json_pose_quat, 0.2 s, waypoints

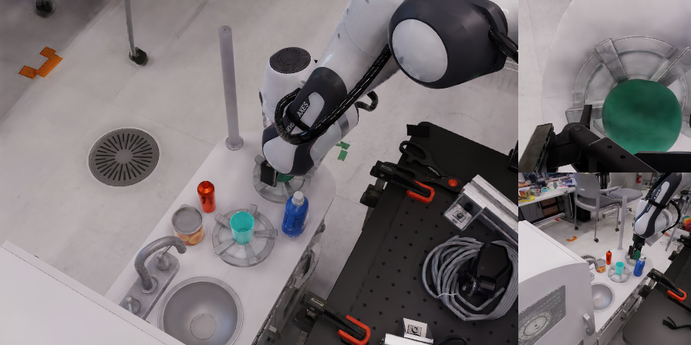R 571 -166 39, 0 0 -100, -4 100 0, 87. Camera 270 412 1059, 28 -45 -85, -85 -53 0
{"arm": {"position": [0.571, -0.166, 0.039], "rotation": [0.001, -0.022, 1.000, -0.002], "gripper": 0.087}}

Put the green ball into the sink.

{"arm": {"position": [0.570, -0.166, 0.040], "rotation": [0.000, -0.022, 1.000, 0.002], "gripper": 0.048}}
